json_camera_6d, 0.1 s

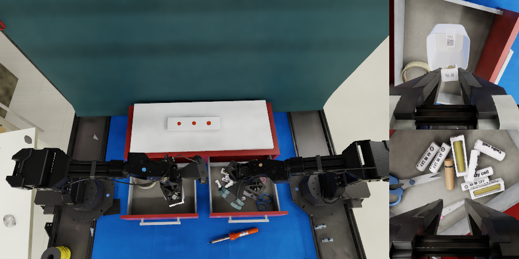R 178 209 911, -5 42 91, -77 -60 24, 27. L -72 198 820, 5 41 91, 25 88 -41, 18. Camera 1012, 0 -41 -91
{"right": {"position": [0.178, 0.209, 0.911], "rotation": [-0.642, 0.685, -0.346, -0.766, -0.599, 0.235], "gripper": 0.027}, "left": {"position": [-0.072, 0.198, 0.820], "rotation": [0.966, -0.251, 0.055, 0.252, 0.877, -0.410], "gripper": 0.018}}

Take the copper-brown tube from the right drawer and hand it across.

{"right": {"position": [0.185, 0.214, 0.924], "rotation": [-0.630, 0.698, -0.340, -0.776, -0.577, 0.254], "gripper": 0.026}, "left": {"position": [-0.079, 0.200, 0.832], "rotation": [0.963, -0.253, 0.093, 0.269, 0.876, -0.401], "gripper": 0.004}}
